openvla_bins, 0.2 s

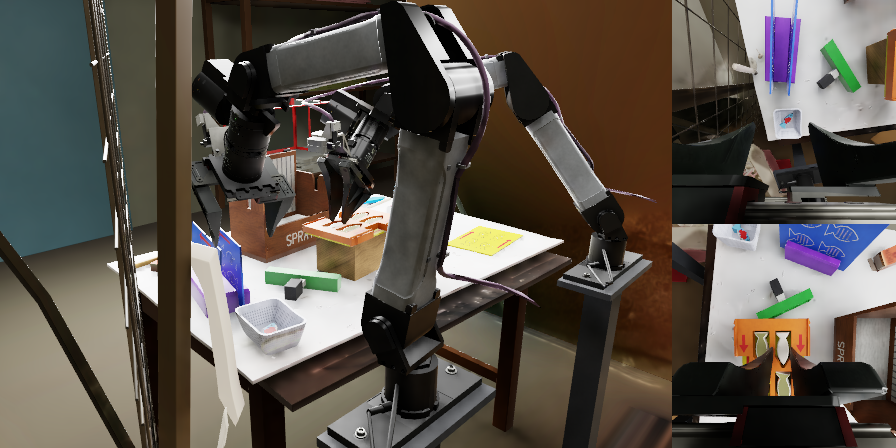R 4 -18 1061, -47 83 -30, -75 -20 63, 26. L -142 10 833, -26 69 67, 85 -17 50, 85. Camera 427, -1 -95 -31

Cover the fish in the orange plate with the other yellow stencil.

128 120 125 129 127 132 78 128 128 128 128 128 128 246
